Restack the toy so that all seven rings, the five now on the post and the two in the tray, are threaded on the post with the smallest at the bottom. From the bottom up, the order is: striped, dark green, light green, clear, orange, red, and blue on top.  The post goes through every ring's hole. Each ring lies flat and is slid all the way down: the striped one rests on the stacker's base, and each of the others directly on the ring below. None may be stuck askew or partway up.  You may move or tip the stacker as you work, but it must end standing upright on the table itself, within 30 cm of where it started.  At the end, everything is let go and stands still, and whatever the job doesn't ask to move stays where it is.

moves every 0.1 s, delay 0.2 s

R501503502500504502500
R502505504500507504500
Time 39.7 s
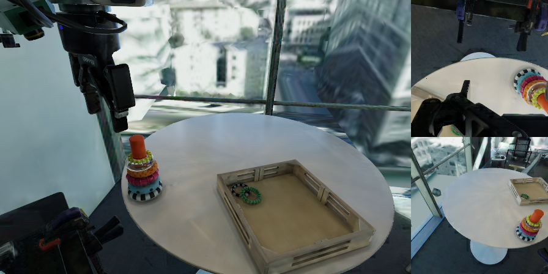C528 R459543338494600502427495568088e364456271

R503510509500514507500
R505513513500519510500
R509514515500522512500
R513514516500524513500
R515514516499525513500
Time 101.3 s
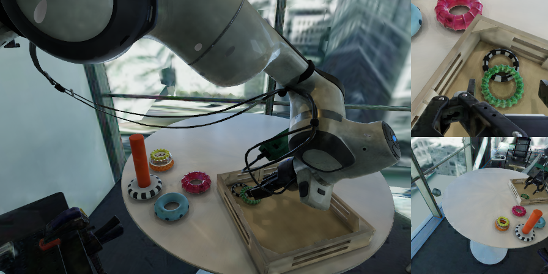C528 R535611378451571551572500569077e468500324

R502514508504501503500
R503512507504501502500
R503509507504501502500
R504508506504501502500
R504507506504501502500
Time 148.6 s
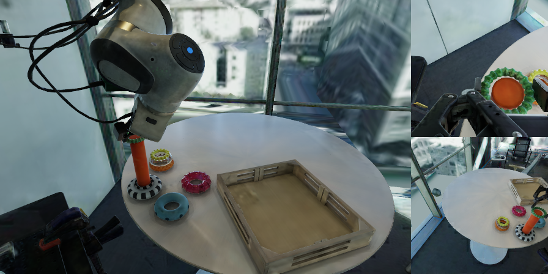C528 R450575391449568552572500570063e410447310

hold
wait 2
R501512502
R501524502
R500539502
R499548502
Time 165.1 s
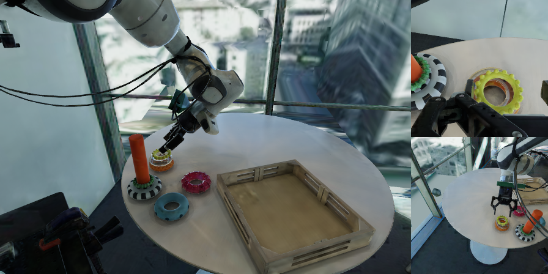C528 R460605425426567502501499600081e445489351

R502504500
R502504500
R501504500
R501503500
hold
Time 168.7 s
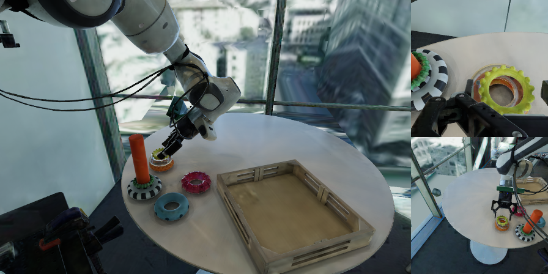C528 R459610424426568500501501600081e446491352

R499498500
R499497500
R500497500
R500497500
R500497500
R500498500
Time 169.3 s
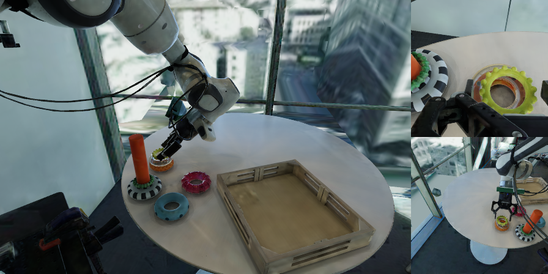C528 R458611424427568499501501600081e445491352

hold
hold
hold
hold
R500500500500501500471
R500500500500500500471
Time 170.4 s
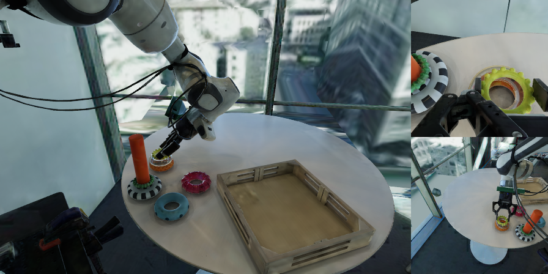C528 R458610424427568500501501600063e445489352

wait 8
R500489500
R500477500
R499462497
R498450494
R496436489
R494428485
R493423482
R493421480
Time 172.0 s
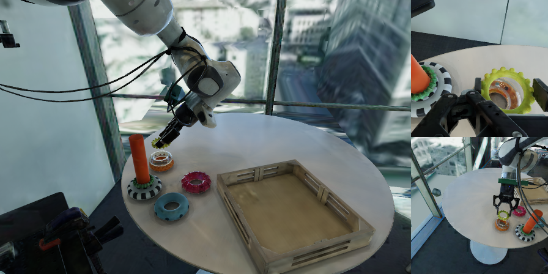C528 R458596424427569501501500600063e442482348

R490427469
R488435459
R486458450
R485478445
R485494445
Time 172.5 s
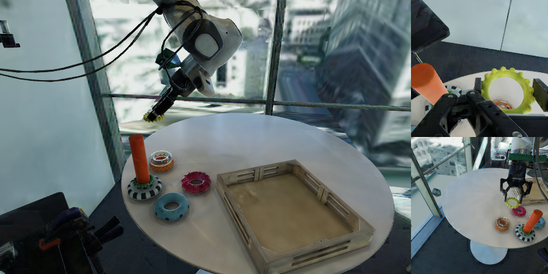C528 R456570417427569501501499600063e434467339

R488501456
R490505462
R493506468
R495506471500498498490
R497505474501498498490
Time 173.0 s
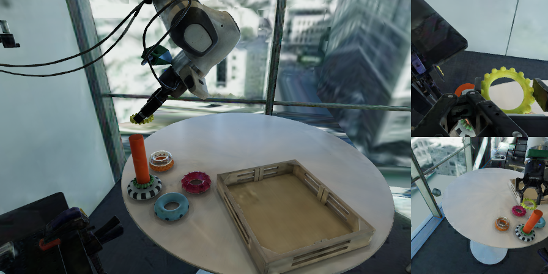C528 R451566401425567502503501600063e428458330

R499503477501498498490
R501503480500497498490
R502504483500497498490
R502505486500497498490
R503506487500498498490
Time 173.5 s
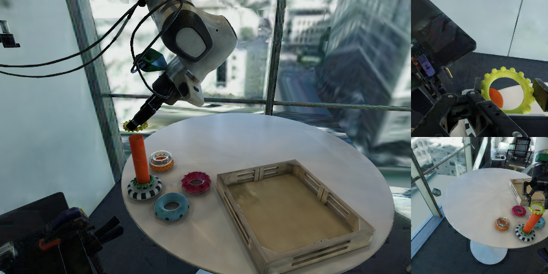C528 R449568394425566502503501600063e426456326

R503506487500498498490
R504505488500498498490
R505503491500497498490
R505501493500497498490
R506500495500497498490
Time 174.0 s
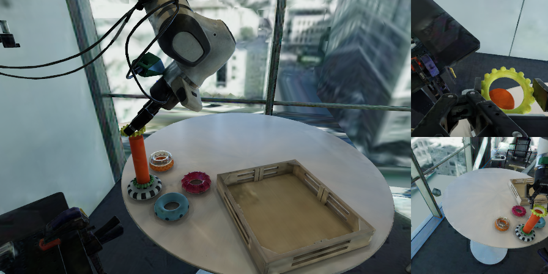C528 R448570391425566502504501600063e425455326

R506500495500497498490
R506500495500497498490
R505499497
R503499499
R502499501
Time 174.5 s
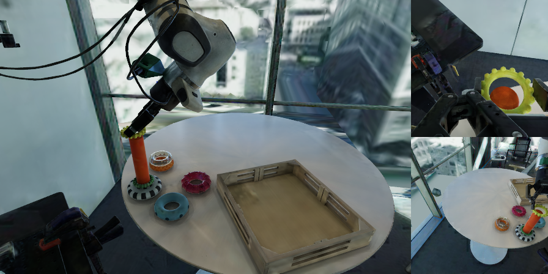C528 R449570389426567501502501600063e425455325

R501500502
R501500502
R501500502
R501500502
R501500502
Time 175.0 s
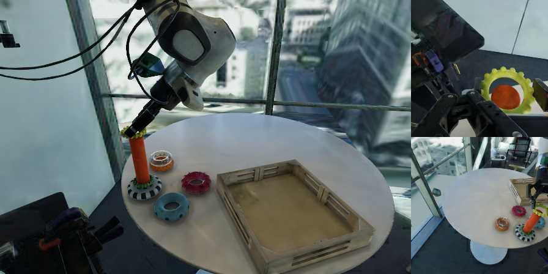C528 R449570389426568500501501600063e425455325

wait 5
R500502500
R501502500
R501503500
R501503500
R501503500
R501503500
R502503500
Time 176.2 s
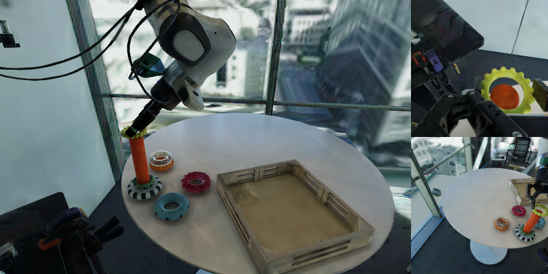C528 R449570389426568500501501600063e425455325

R502503500
R502504500
R501505500
R501507500
R501509500
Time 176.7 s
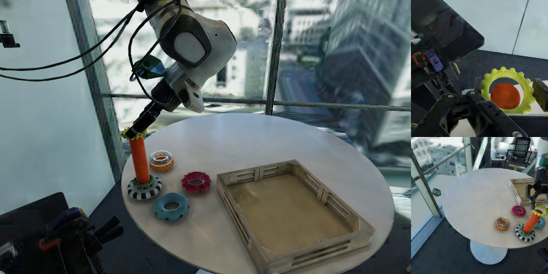C528 R449571389426567500501501600063e426455325

R501510500
R500510500
R500508500
R500505500
R500503501
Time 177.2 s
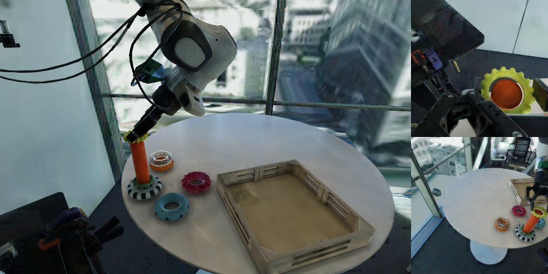C528 R450574389426567500501502600063e427456326

hold
hold
hold
hold
hold
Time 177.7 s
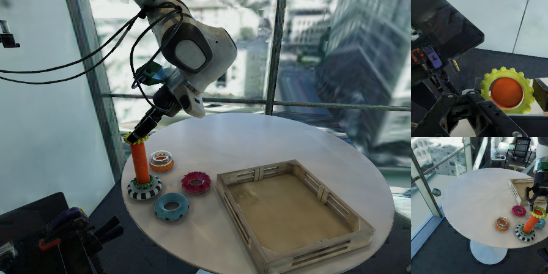C528 R450575389426567500501502600063e427456327

hold
R499512500
R499524501
R499537501
R498547500
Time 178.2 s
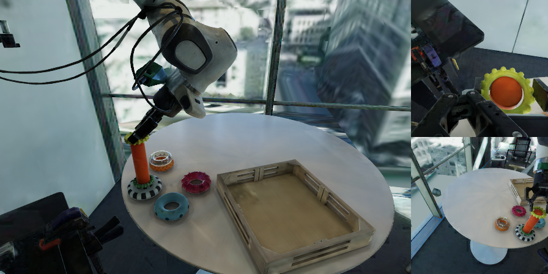C528 R450576390427568500501501600063e428457327

R497537500
R497538501
R497538502
R498529503
R498529503
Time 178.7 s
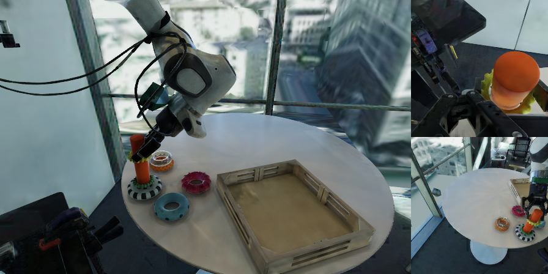C528 R450591389427568499500502600063e433462332

R498528503
R499526504
R499521504
R500518504
R500515505
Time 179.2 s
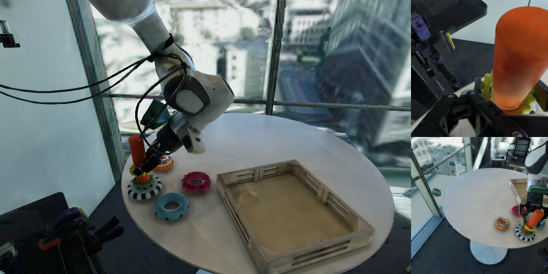C528 R450602388427568499500502600063e437467336

R500513505
R500512505
R500508504
R500508504
R500508504
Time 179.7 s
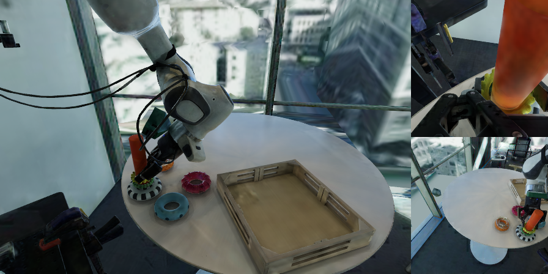C528 R450607388427568499500502600063e440470338

R500509504
R499507504
R499504504
R500502504
R500500504
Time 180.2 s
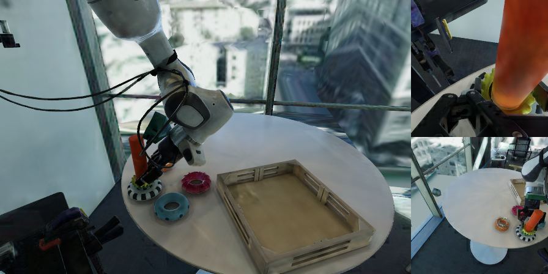C528 R450610388427568499500502600063e441472339

R500500504
R500500503
hold
R500500500500501500520
R501500500500500500520
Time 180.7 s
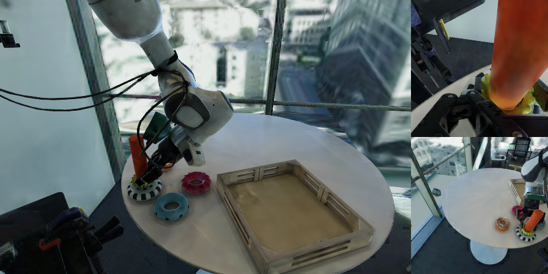C528 R449610389426568500501501600063e441472339

R501500499500500499519
R501500499500500499510
hold
hold
hold
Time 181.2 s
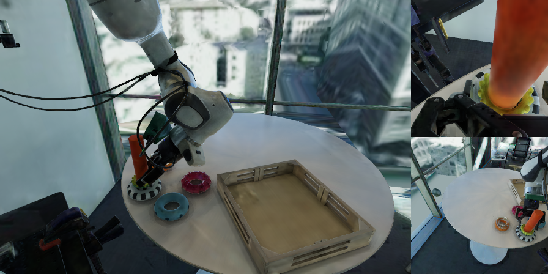C528 R450611390426568500501501600083e441472339

hold
hold
hold
hold
hold
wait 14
